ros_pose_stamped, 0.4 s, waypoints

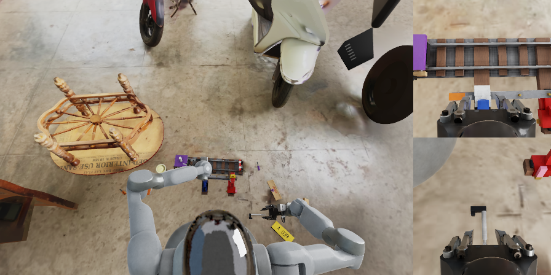R 258 -332 58, 2 52 -85, 100 -4 0, 39. L 506 42 152, 24 -2 -97, -6 -100 0, 42. Camera 46 17 1541, 47 1 -88, 0 -100 -1
right_pose: {position: {x: 0.2577, y: -0.3317, z: 0.0582}, orientation: {x: -0.693, y: -0.668, z: -0.193, w: 0.189}}
right_gripper: {position: 0.0393}
left_pose: {position: {x: 0.5056, y: 0.0420, z: 0.1523}, orientation: {x: 0.992, y: -0.027, z: 0.119, w: 0.006}}
left_gripper: {position: 0.0425}

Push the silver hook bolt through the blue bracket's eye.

right_pose: {position: {x: 0.2606, y: -0.2879, z: 0.0153}, orientation: {x: -0.693, y: -0.669, z: -0.192, w: 0.188}}
right_gripper: {position: 0.0264}
